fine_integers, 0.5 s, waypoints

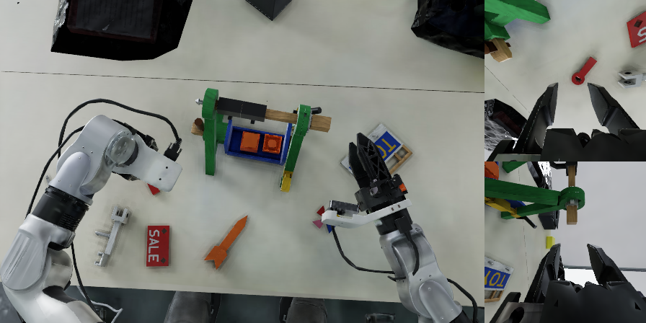R 342 -132 193, 90 44 -1, 1 0 100, 40. L 314 202 58, 7 -11 -99, -91 41 -11, 43. Camera 145 19 834, 24 2 -97, 10 -100 0
34169,-13169,19250,9689,15459,15346,4017,31367,20231,5767,16952,-26340,2017,4299

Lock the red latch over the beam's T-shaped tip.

34151,-13145,19297,9773,15442,15312,4104,31191,21480,5987,17475,-26049,72,4506
